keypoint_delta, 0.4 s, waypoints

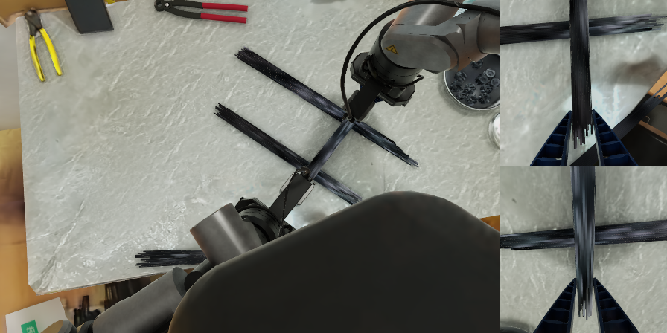R 243 838 341, 1 100 0, -79 1 61, 22. L 44 838 87, 23 93 30, 79 0 -61, 26. Camera 877, 0 97 22, 100 0 0

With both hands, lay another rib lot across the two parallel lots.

R507510516482499513516499486 L518509508478499519519499486
